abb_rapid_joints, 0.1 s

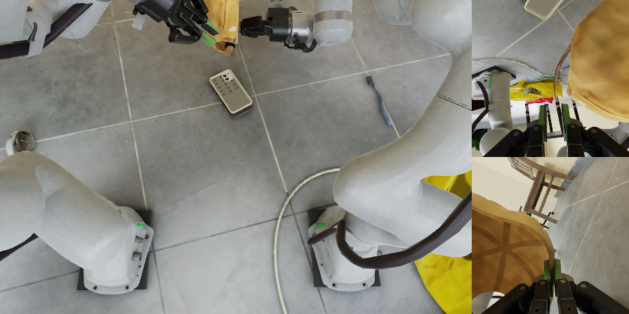R joints -26 47 34 -111 77 110 -84, 567 0 167, 0 100 1, 43 1 -90, 6. L joints -36 -16 24 -140 -49 118 -54, 406 52 316, -12 -73 -67, 94 -31 16, 22. Camera -118 23 920, 35 -4 -94, -1 -100 4
T_ROB_R: MoveAbsJ [-25.9,46.6,33.8,-111.0,77.0,109.8,-84.4], vmax, fine, tool0;
T_ROB_R: g_MoveTo 6.3;
T_ROB_L: MoveAbsJ [-35.9,-15.8,23.6,-139.7,-49.1,117.7,-53.7], vmax, fine, tool0;
T_ROB_L: g_MoveTo 22.0;

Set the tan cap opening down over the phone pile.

T_ROB_R: MoveAbsJ [-25.9,46.0,33.8,-111.5,76.9,109.9,-84.2], vmax, fine, tool0;
T_ROB_R: g_MoveTo 0.2;
T_ROB_L: MoveAbsJ [-36.6,-13.6,22.0,-140.4,-51.4,120.0,-51.4], vmax, fine, tool0;
T_ROB_L: g_MoveTo 22.3;
